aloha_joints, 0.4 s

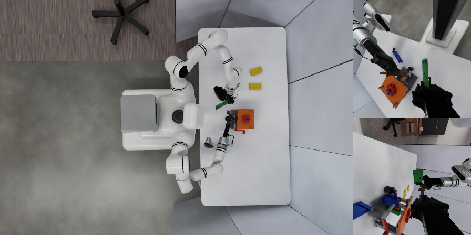R joints 4 108 -111 -76 -67 -53 -25, 312 -2 171, 32 91 -26, -11 31 94, 9. L joints -52 -72 144 96 95 53 -83, 309 103 127, 5 -36 -93, -46 82 -34, 10. Camera -17 -50 2007, 0 3 -100, 100 -2 0
[-0.900, -1.263, 2.517, 1.670, 1.661, 0.921, -1.444, 0.17, 0.079, 1.891, -1.932, -1.320, -1.164, -0.929, -0.432, 0.16]

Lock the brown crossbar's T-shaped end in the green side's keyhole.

[-0.900, -1.263, 2.517, 1.670, 1.661, 0.921, -1.444, 0.00, 0.070, 1.984, -1.961, -1.264, -1.188, -0.931, -0.557, 0.00]
